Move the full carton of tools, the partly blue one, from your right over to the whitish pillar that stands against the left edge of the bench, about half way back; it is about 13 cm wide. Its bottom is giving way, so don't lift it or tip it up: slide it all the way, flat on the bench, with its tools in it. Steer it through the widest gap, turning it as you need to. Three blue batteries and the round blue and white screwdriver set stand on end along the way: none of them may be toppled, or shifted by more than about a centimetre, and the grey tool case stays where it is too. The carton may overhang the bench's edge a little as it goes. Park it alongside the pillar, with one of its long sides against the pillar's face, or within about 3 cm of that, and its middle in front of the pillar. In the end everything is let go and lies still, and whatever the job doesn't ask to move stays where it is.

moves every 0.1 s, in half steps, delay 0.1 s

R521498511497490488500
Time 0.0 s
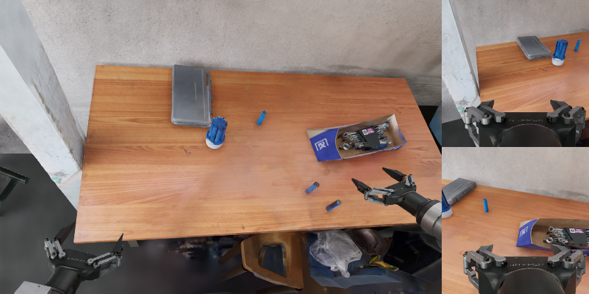C562 R628675330474559576594497534103e676626188 L462673290517557580598501478102e469627141

R541498522495480478500
R566496532494476472494e574396570
R570498536495476474494e570386572
R570504538495476476491
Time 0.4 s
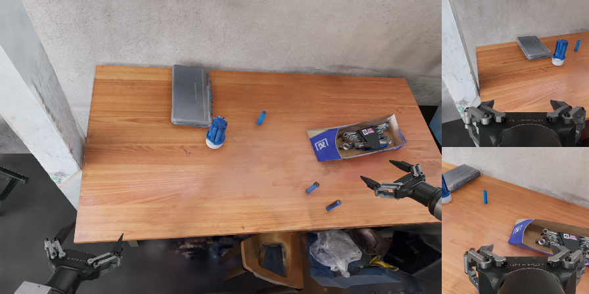C562 R637674336471566570585485550098e684614197 L462673290517557580598501478102e469627141

R570506538495480480494
R566504536497484484500
R564504539499488488493
R564506543499488490494e517440559
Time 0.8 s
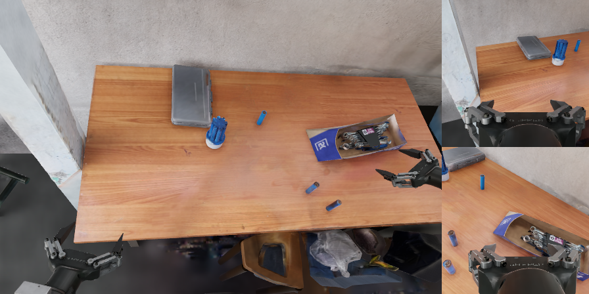C562 R649675343470570564576477561091e691600210 L462673290517557580598501478102e469627141

R567506544497488488500e514432567
R567510544497490488494
R565510545500492492494
R565512545500492492500
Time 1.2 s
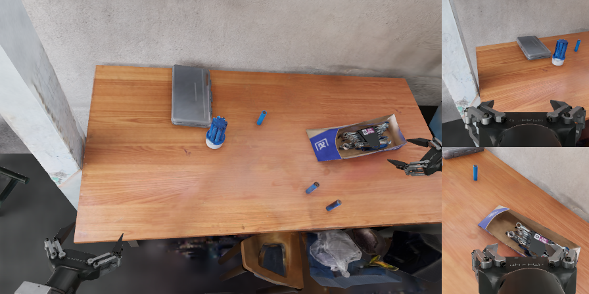C562 R660676352468572562569473567083e692587224 L462673290517557580598501478102e469627141

R567516544497492490493
R567518544497490488494
R565518545499490488500
R563518545497490484494
